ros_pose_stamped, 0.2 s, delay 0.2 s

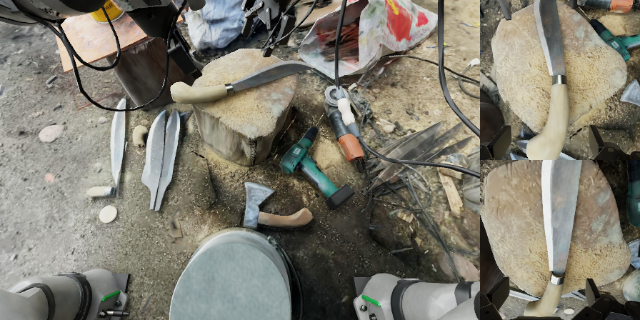R 579 -28 305, -19 32 -93, -84 -55 -2, 89. L 503 116 318, 12 -32 -94, -93 -38 1, 89. Camera 70 -1 711, 43 1 -90, 2 -100 0
right_pose: {position: {x: 0.5786, y: -0.0280, z: 0.3054}, orientation: {x: -0.865, y: 0.464, z: 0.165, w: 0.099}}
right_gripper: {position: 0.0894}
left_pose: {position: {x: 0.5029, y: 0.1165, z: 0.3175}, orientation: {x: 0.817, y: -0.550, z: 0.141, w: 0.101}}
left_gripper: {position: 0.0891}

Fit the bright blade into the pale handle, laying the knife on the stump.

right_pose: {position: {x: 0.5763, y: -0.0296, z: 0.3048}, orientation: {x: -0.865, y: 0.465, z: 0.163, w: 0.096}}
right_gripper: {position: 0.0896}
left_pose: {position: {x: 0.5010, y: 0.1177, z: 0.3188}, orientation: {x: 0.817, y: -0.550, z: 0.143, w: 0.101}}
left_gripper: {position: 0.0893}
